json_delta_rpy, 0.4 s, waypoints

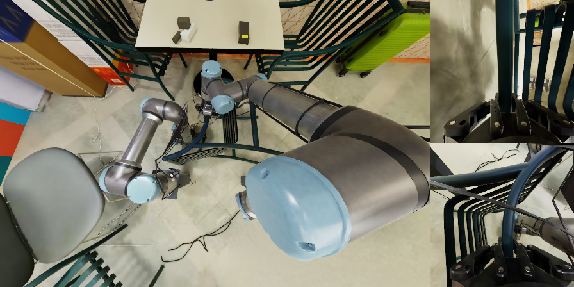R 407 55 573, -14 11 -98, 10 99 10, 30. L 404 114 91, -20 -88 -43, -3 -43 90, 34. Camera 76 -3 1250, 23 1 -97, 2 -100 -1

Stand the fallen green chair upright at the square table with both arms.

{"right": {"position": {"x": 1.9, "y": -0.3, "z": 4.6}, "rotation": {"roll": 0.2, "pitch": -0.7, "yaw": -0.1}, "grip": 0.00}, "left": {"position": {"x": 0.0, "y": -0.7, "z": 2.5}, "rotation": {"roll": -0.5, "pitch": 0.0, "yaw": 0.0}, "grip": 0.00}}
